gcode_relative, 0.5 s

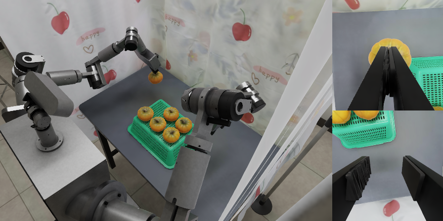R 499 -187 236, 4 21 -98, 99 -15 1, 47. L 580 292 216, 38 -4 -92, -7 -100 1, 1. Camera -75 -477 1065, 45 47 -76, 72 -69 0

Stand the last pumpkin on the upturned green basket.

T1 G91 G1 X0.0 Y0.0 Z0.0 A0.0 B0.0 C0.0 S46.2
T2 G91 G1 X-99.9 Y-144.0 Z-25.7 A0.4 B-0.1 C-25.4 S0.0
